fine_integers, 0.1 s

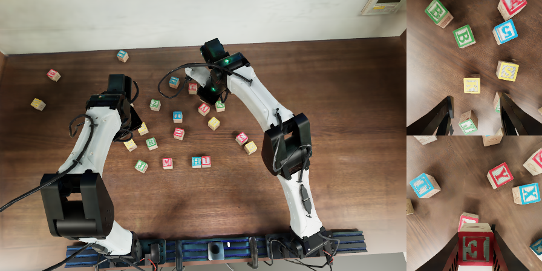R 481 11 101, 19 30 -93, 82 -57 -1, 29. L 361 271 117, 17 21 -96, 56 -82 -8, 49. Camera 22 31 908, 36 -1 -93, -4 -100 -1
48144,1051,10109,-25887,-13600,-4682,2929,36132,27074,11693,-28393,-8651,-3450,4938

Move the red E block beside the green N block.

46420,-2231,11885,-24293,-15630,-4717,1362,40618,28213,12338,-30158,-4789,-3130,5036
